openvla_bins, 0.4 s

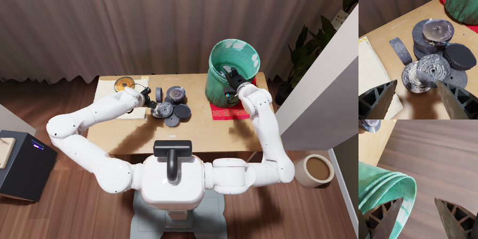R 225 -232 1046, -35 -65 68, -34 -58 -74, 49. L -162 -103 1264, 32 -3 95, 82 52 -26, 58. Camera 1238, -2 -47 -88

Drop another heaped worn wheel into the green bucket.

125 167 149 131 114 134 157 132 123 145 141 118 97 185
